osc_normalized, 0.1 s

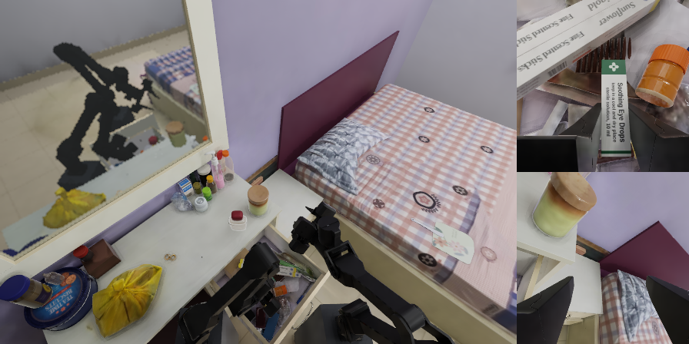R 318 -115 143, 87 28 -41, 49 -57 66, 64. L 169 13 -169, 43 -40 -81, -76 -65 -8, 17. Camera -97 46 885, 64 -1 -77, -2 -100 0

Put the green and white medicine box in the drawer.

[0.000, 0.000, 0.000, 0.000, 0.000, 0.000, -0.50, -0.002, -0.001, -0.013, 0.000, 0.000, 0.000, 0.75]
